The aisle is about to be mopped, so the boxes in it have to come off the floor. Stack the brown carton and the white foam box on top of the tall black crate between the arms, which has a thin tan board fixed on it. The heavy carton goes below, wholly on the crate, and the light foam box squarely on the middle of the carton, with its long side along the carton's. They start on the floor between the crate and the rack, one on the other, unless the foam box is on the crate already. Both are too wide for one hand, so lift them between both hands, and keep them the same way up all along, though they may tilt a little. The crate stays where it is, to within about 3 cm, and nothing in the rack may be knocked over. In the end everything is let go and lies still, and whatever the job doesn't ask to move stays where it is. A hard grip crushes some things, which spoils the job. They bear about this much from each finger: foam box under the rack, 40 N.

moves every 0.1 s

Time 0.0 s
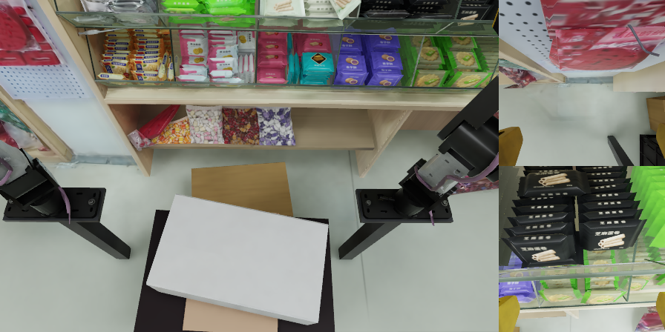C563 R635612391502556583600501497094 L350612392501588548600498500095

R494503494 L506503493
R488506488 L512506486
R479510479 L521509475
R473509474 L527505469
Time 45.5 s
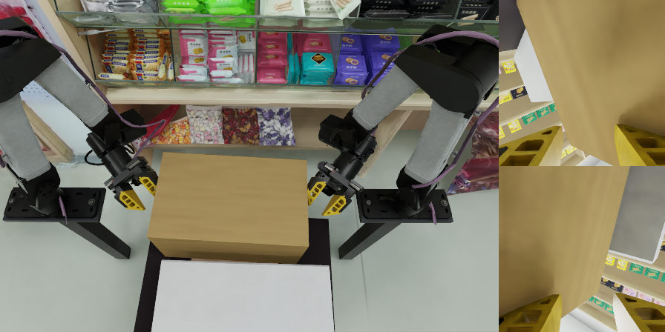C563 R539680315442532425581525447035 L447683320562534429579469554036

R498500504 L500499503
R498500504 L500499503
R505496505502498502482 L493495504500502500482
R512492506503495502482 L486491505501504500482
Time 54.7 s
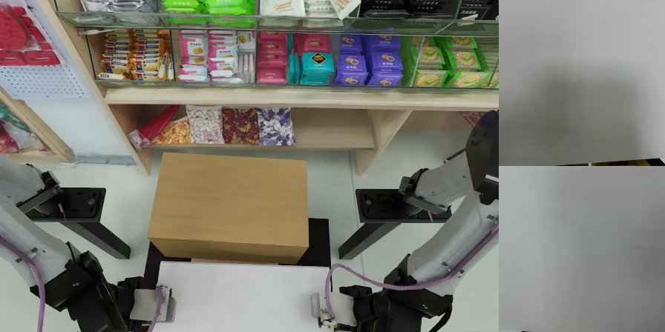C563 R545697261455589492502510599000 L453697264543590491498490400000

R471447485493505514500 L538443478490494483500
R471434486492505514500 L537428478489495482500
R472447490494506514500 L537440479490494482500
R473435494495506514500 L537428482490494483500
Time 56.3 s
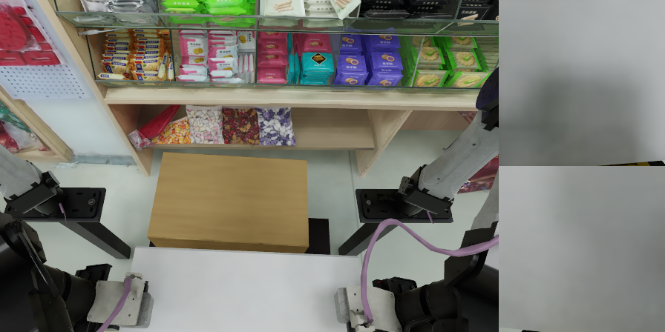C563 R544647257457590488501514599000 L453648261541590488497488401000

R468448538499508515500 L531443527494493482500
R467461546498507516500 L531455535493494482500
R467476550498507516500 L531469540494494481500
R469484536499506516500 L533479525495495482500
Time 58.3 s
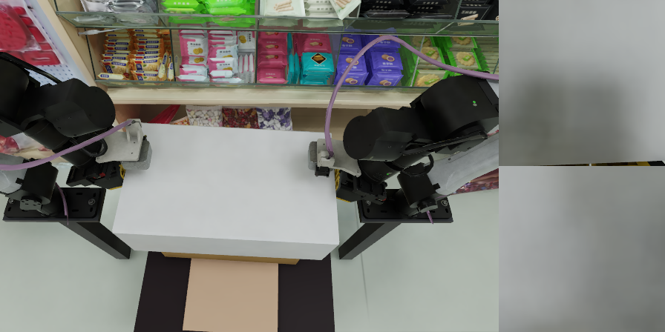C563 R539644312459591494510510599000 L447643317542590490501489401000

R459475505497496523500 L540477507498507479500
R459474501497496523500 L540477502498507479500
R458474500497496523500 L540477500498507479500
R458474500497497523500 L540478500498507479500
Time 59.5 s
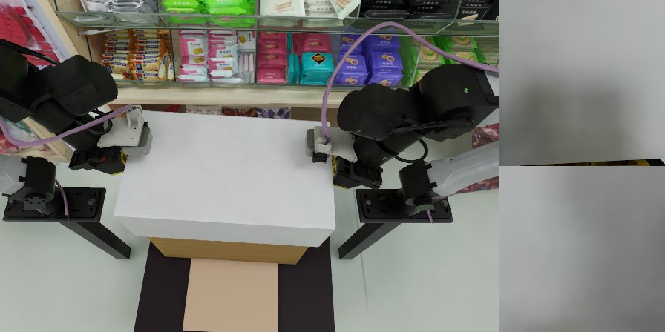C563 R538644318459591494508511599000 L446643323543590490498490401000

R459474495498498523500 L539478495497505481500
R459474496498498523500 L539479495497505481500
R459474496498498523500 L539479495497505481500
R459482495498498523500 L540487494497505480500
R458491495498498523500 L540495494497505480500
R459494495498498523500 L540499494497504480500
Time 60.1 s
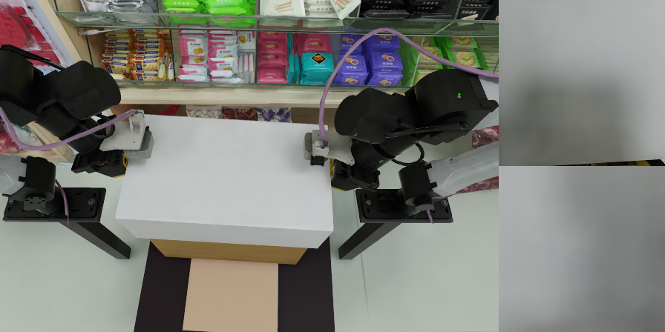C563 R538647317459591494508511599000 L446646323542590490498490401000

R459492495497498524500 L541495494498504479500
R467487495497498522500 L534490494498504480500
R476488495497497518500 L527488495498504483500
R485492495497497513500 L518492495497503487500
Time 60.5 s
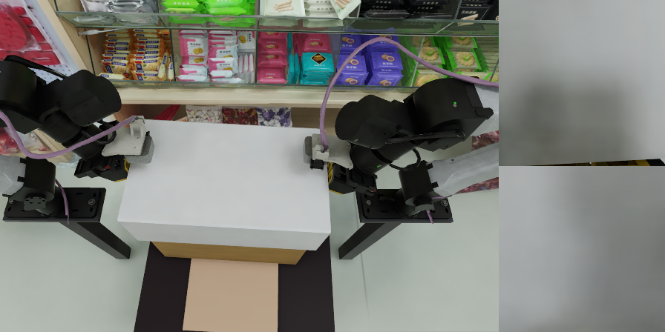C563 R537650317456590493507511599000 L446650323543590490498490401000

R492495495498497510500 L511495494497503491500
R498498495498498507500 L505497493496503494500
R502500495498498504500 L501499493496503496500
R505502494497498502500 L498502493496503499500
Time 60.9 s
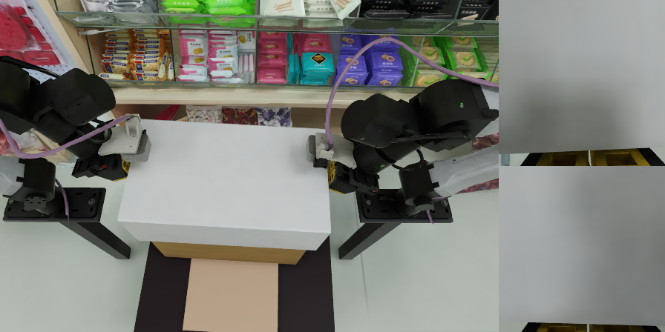C563 R538649317452588493507512599000 L445649323547588490497490401000

R505504494497498500500 L498504492496503500500
R508506494497498499500 L496507492496503502500
R510507495498497498500 L494508492496503503500
R512508495498498497500 L492508492495503503500
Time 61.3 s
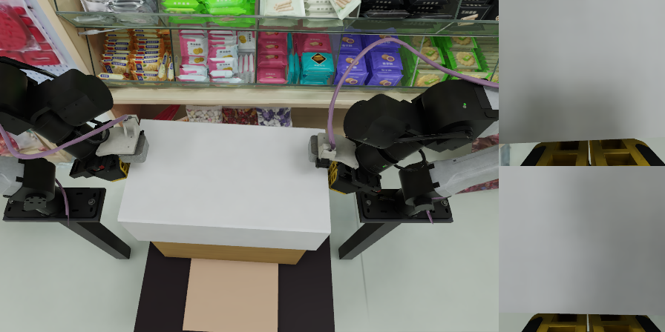C563 R539650317453588493507512599000 L444650323546588490497490401000

R513508495497498497500 L491508492495503503500
R513508494497498496500 L491508492495502504500
R511508494497498497500 L493507492496503503500
R508507494498497498500 L496506492496503502500
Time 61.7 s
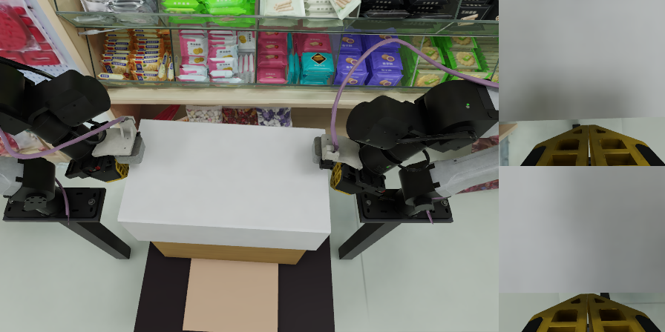C563 R541651317455589493507511599000 L442651322544589489497489401000

R506506495498498499500 L498505493496503501500
R505505495498498499500 L499505493496502501500
R504504495497498499500 L500505493496502501500
R504504494497498499500 L500504493496502501500
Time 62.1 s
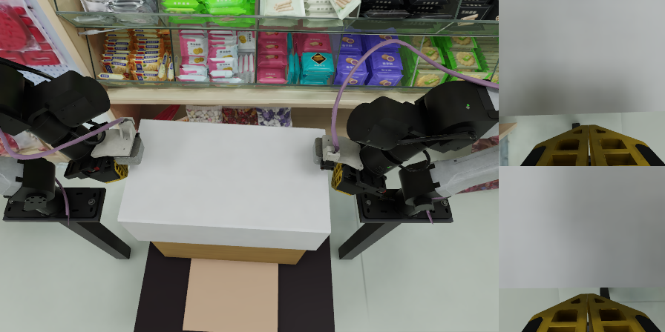C563 R542651317456589493507511599000 L441651322543589488497489401000

R503503495498498500500 L501503494496502501500
R502502496 L501502495497502500500
R501501496 L501501497
R500500497
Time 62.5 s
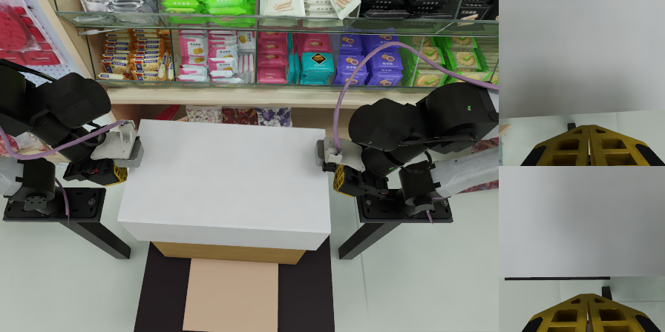C563 R543652317456589491506513599000 L441652321543589485495486401000

R499499498
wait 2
L501499501
hold
R501500506498503499500 L499500506499497501500
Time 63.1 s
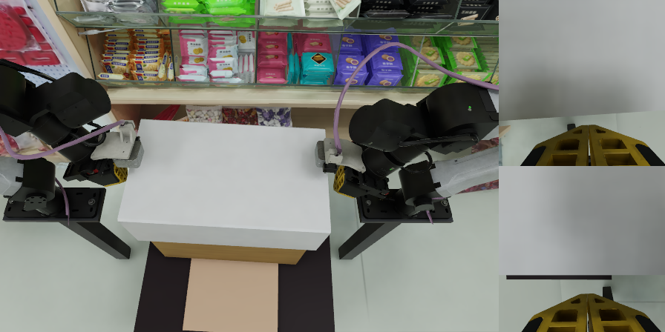C563 R543652316456589490506513599000 L441652321543589485495485401000

R502501511496505498500 L498501512497494503500
R506502521493510496500 L495502521494490505500
R510503527490512494500 L491503526491488507500
R513504530487513492500 L489501531488486508500
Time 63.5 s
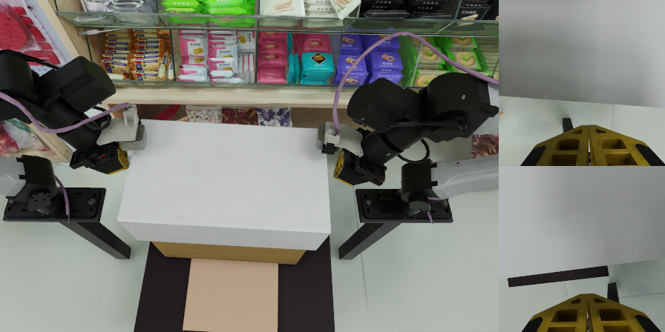C563 R544653323456589491518518597000 L440654328541590486508481402000

R514504530485513492500 L489498532487486507500
R513501529484512493500 L489497531486487507500
R512499529484512494500 L489498530485487507500
R511500527484512495500 L490499528485487507500
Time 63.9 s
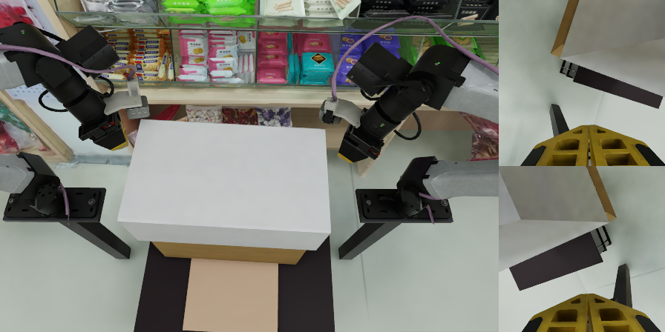C563 R549656337464592486544531585000 L436656343535592481534468411000

R510502526484512495500 L491500527485486507500
R506507521484513495500 L494505521485485507500
R502509518485515496500 L497509517485483507500
R497514512485517496500 L503514510485481508500
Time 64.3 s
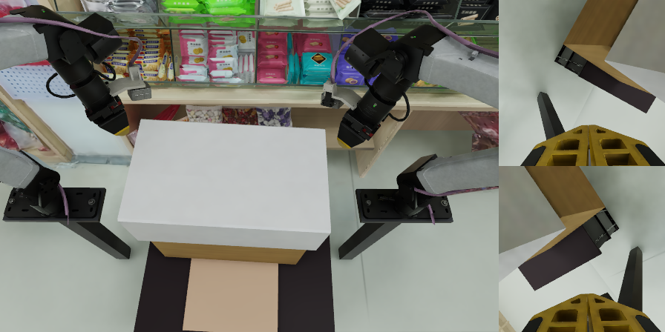C563 R551660345468592476559539571000 L434660352532591473550460423000

R493518510485519496500 L508518508485479508500
R489524508485522495500 L513522505486477507500
R487530504485524495500 L515526503486475507500
R487534502484525494500 L516531499485475508500
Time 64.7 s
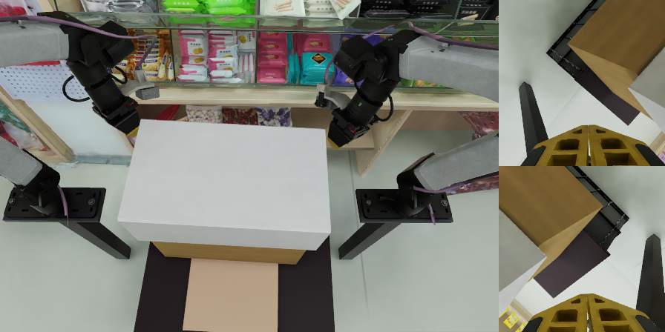C563 R549668348468590471574543552000 L437668355531590469568456441000

R485534502485526494500 L517534497484474508500
R483533503485526494500 L518534496484475508500
R483534502485526495500 L519533497485474508500
R481536503485527495500 L521535497485474509500
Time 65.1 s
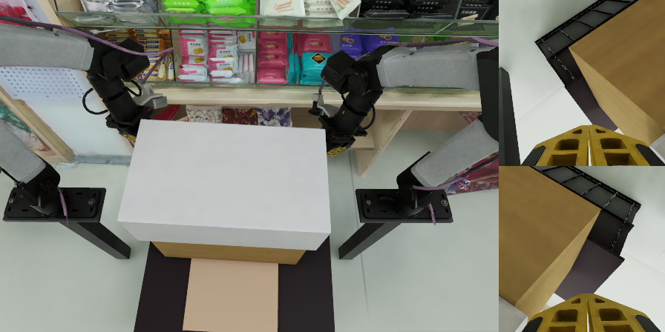C563 R545679348467588466586543527000 L442679355532588464582455465000

R479538502485526494500 L522538497485474509500
R483527502489520496500 L516527496489481507500
R481526502492516498500 L518527495491485505500
R478528501494513499500 L522528494493488504500
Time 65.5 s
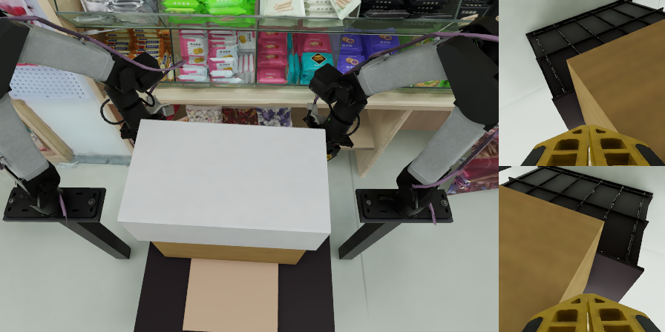C563 R539689349464586465591541507000 L448689355534586462589458484000

R476535498493512498500 L525535492492489504500
R481529498494509498500 L518528491493491504500
R482524500496508499500 L517523493495493503500
R482519501498506500500 L517519494497495502500
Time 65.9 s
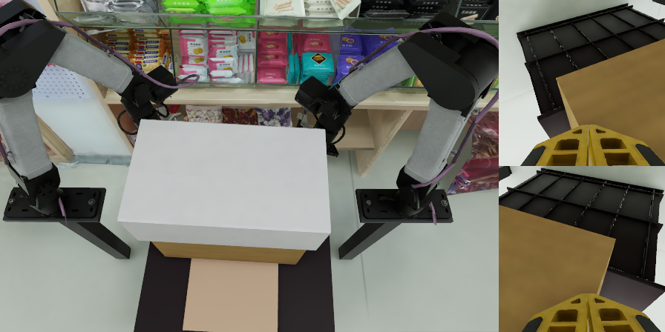C563 R534697349464586464592539500000 L453697354535585461591459491000

R483519500498504500500 L516520492497497502500
R486518499498503499500 L514518493496497502500
R488514501498503500500 L512514495497498502500
R489510502 L510510496497498502500
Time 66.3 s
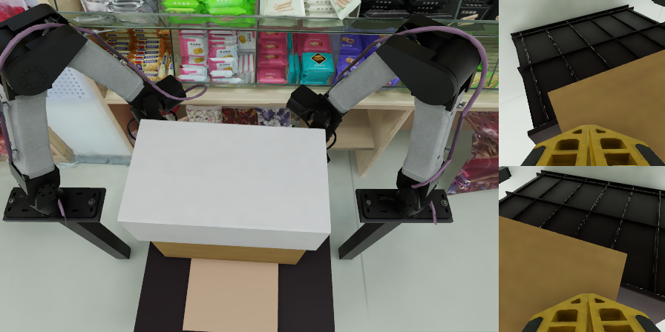C563 R530703348463586464592539498000 L457703353535585461591459493000

R491508502 L509508496498498502500
R492508501 L509507496498499502500
R493509499 L508508495497499502500
R493510499 L507509494497499502500
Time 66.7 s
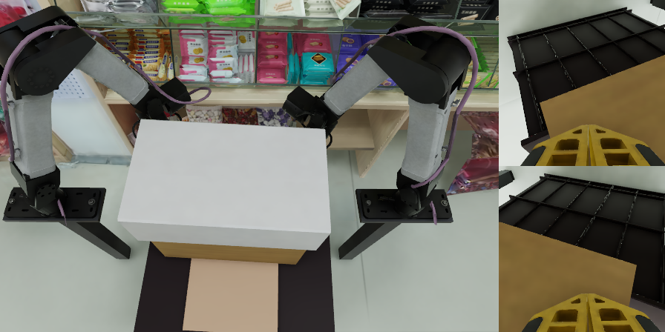C563 R527705348462586465592540498000 L460705353536585462591459493000

R493509499 L507509494497499502500
R495507499 L505506494497499503500
R497504499 L503504495497499503500
R499503499498501498500 L502502495497499503500
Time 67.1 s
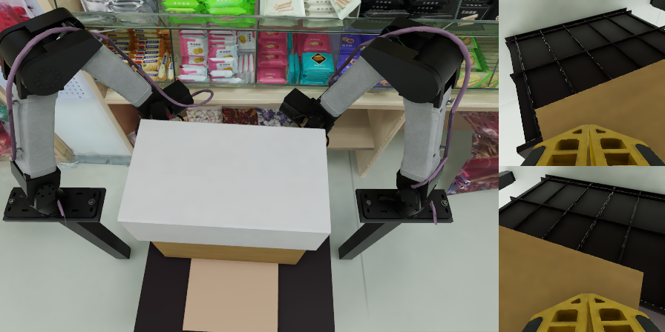C563 R526707348462586465592540498000 L461706353536585462591459494000

R500503499497501498500 L501502495497499503500
R501503499497501498500 L500502495497499503500
R502504498497501498500 L500502495497500503500
R503503497497501498500 L499502495498500502500
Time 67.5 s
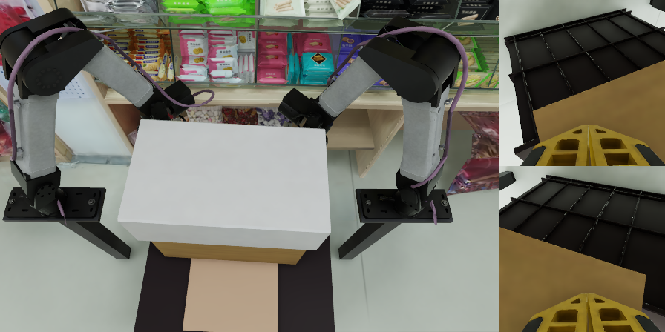C563 R525707349462585465592540498000 L462707353536585461591459494000

R503502498 L498501495498500502500
R502500499 L497501496
L497501497
L498501498
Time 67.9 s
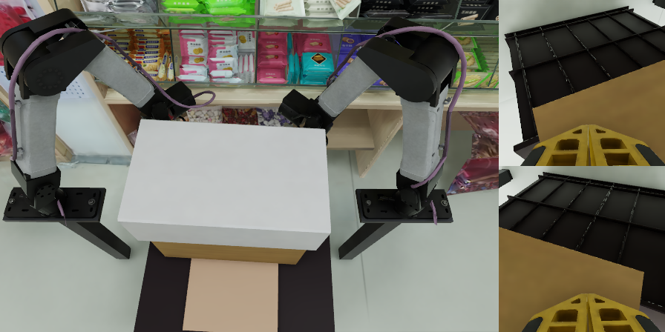C563 R526707348463585463592539497000 L462707352535585460592460495000

L499500498
hold
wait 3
R499500493 L499500493
R499500486 L499500486
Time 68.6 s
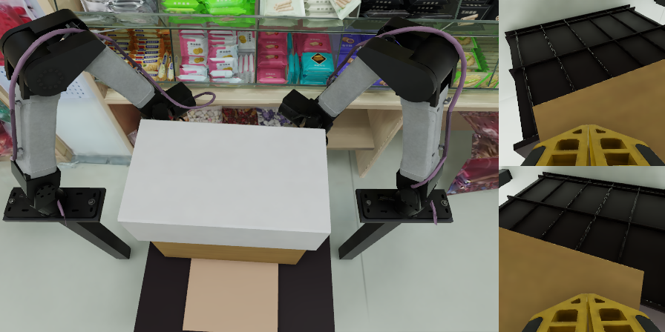C563 R526707347463585463592539496000 L461707350534585459592461495000

R500500479 L499500479
R500499474 L501497478
R499497474 L502495475
R500496471 L501494473
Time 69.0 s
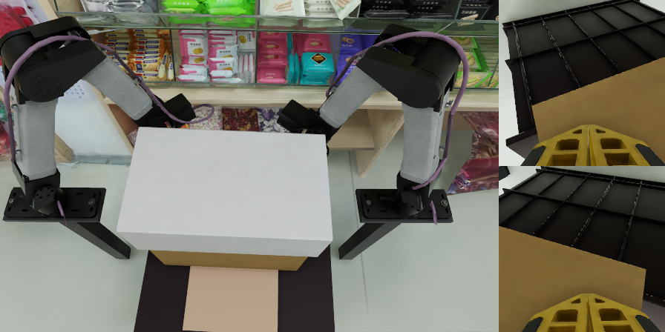C563 R525708341463585464592539497000 L461708343533585459592461494000

R500496470 L501494474
R500496471 L501495474
R500497471 L502495475
R500497471 L502495475
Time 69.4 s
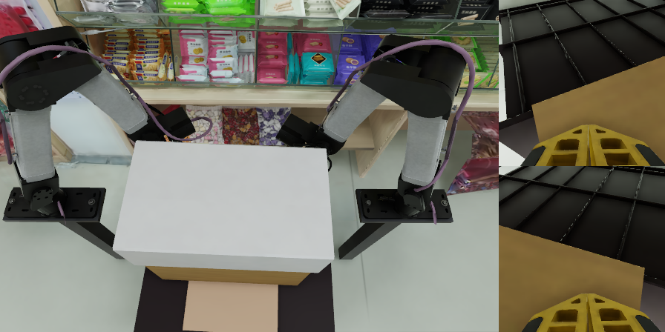C563 R525708332464586463592538497000 L460708334533585459592462494000

R500497472 L502495475
R500496472 L501495475
R500496473 L502495475
R500496473 L502495476
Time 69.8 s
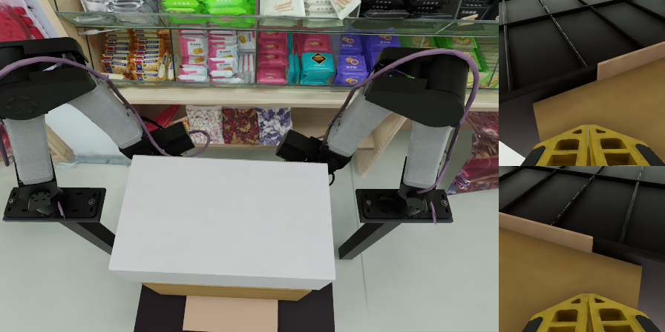C563 R526708323464586463593538498000 L460708326532585459592462494000

R499496473 L502495476
R499496473 L503494476
R498496474 L503494476500498498500
R498496474 L503494476500498498500
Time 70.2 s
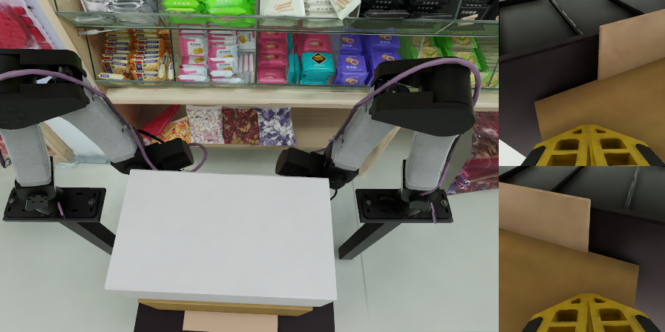C563 R526709315465586464593537498000 L460708318532586459593463494000

R497490495 L504489497500498498500
R497485515500502503500 L505484517501498497500
R497485519500501503500 L505485521501498497500
R497485523502499503500 L507484526502499496500
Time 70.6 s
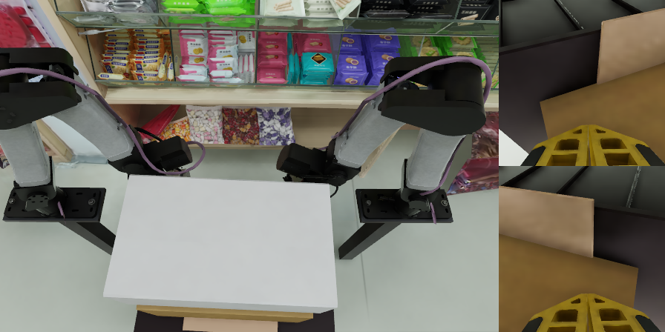C563 R525706317463586464593537493000 L459706319532586459593464497000

R499487519502497502500 L506484524502502496500
R500487519502496502500 L505484525502502496500
R500488518502497502500 L506484523502502496500
R500489514502496502500 L505486518502503496500
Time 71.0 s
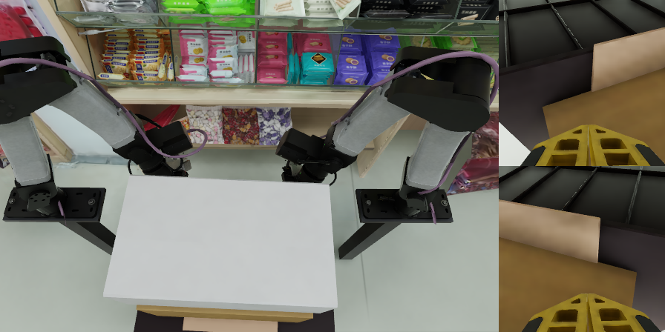C563 R525703323464586464593536493000 L459704325532585459593464498000

R501491509502496502500 L504488514502503496500
R500491508502497503500 L505489513503502496500
R499491509502497503500 L505489513503502496500
R497491510502498503500 L507488515503502495500
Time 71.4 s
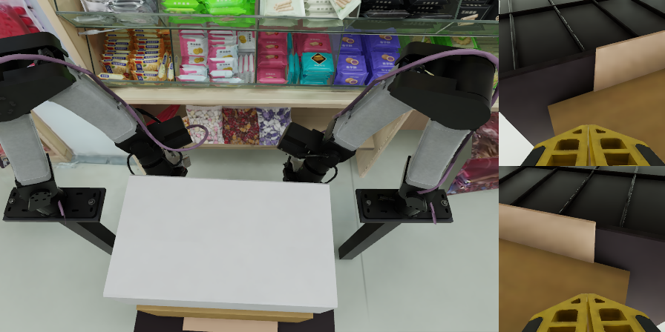C563 R526702325465586463593535494000 L459703327530585458594465497000

R496490511502498504500 L508487516503501495500
R496491510502497504500 L508487516503501495500
R497492507503497503500 L507489512503501495500
R496493505503497503500 L507490510503501495500
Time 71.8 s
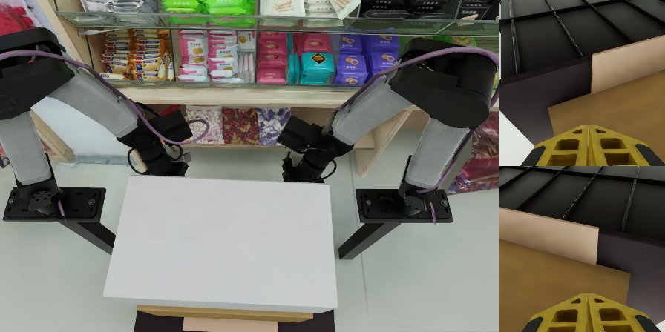C563 R526701327465586462593536494000 L459702329531585458593465496000

R497494503503498503500 L507491508503501495500
R497494503503498503500 L507491508503501495500
R497494503503498503500 L507491508503501495500
R496494503503499504500 L508491508503500495500
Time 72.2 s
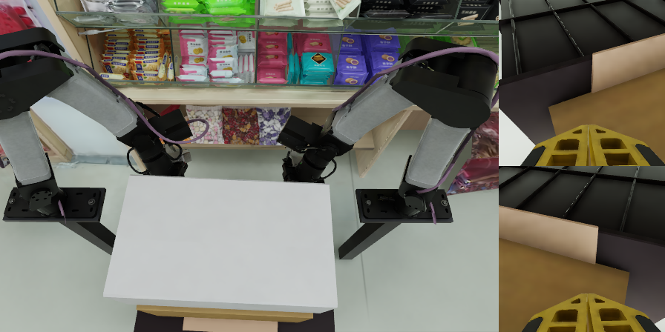C563 R526701327465586462593536495000 L459701330531585458593464496000

R496495503502499503500 L507492508503500496500
R498498502 L506495505502500497500
L503498503
hold
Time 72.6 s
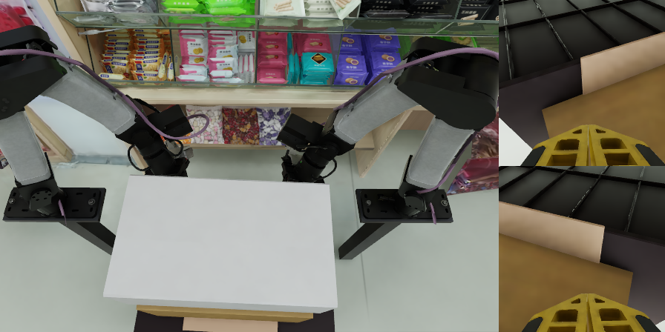C563 R525700328464585463592538497000 L461699331534585460592461495000

hold
R500500501501500500540 L500501500500500500540
R500500501501500500540 L500500500500500500540
R500500501501500500540 L500500500500500500540
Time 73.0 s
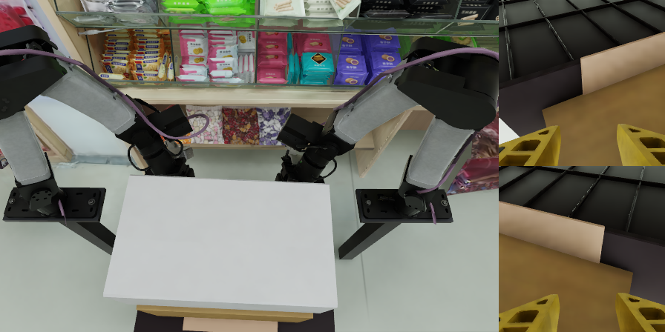C563 R525700328464585463592538497039 L461699331534585460592461495040

R500500501501500500540 L500500500500500500540
R500500501500500500540 L500500500500500500540
R500500501500500500528 L500500500500500500528
R500500501500500500512 L500500500500500500512
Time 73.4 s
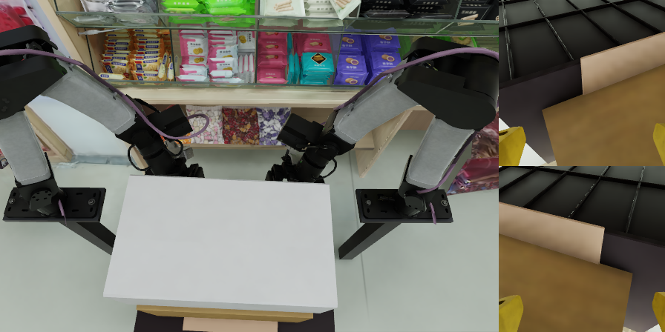C563 R525700328463586463592538497089 L461699331534585460592461495090

hold
hold
hold
hold
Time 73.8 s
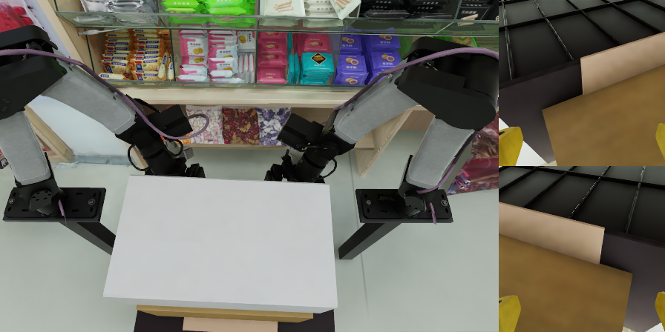C563 R525700328463586463592538497093 L461699331534585460592461495094

hold
hold
hold
hold
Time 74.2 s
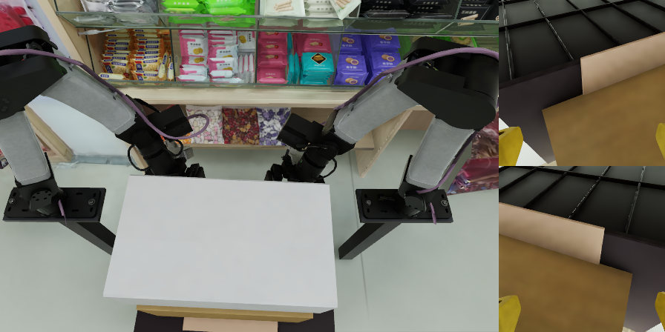C563 R525700328463586463592538497093 L461699331534585460592461495094

hold
hold
hold
hold
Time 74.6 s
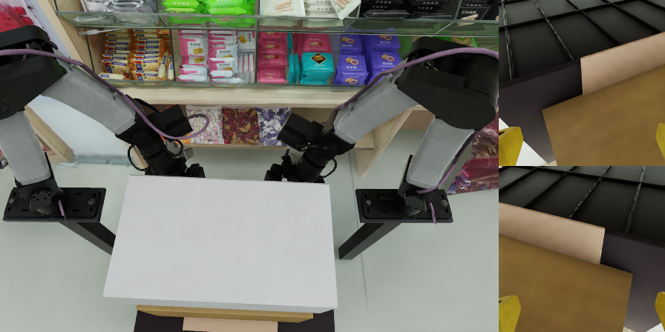C563 R525700328463586463592538497093 L461699331534585460592461495094

done
